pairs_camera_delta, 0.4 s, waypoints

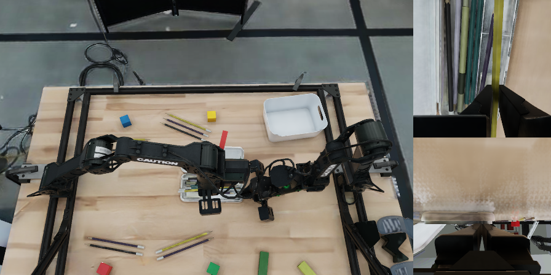R 106 185 1032, -86 30 41, 11 90 -42, 0. L 4 153 977, 4 42 91, 9 90 -42, 5. Camera 1035, -1 -42 -91

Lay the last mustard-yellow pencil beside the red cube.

R: position x=+3 y=+1 z=+4 rotation rx=+0.2 ry=+1.7 rz=-0.6 | L: position x=-2 y=+7 z=-25 rotation rx=+0.6 ry=+2.1 rz=-1.0 grip=-5
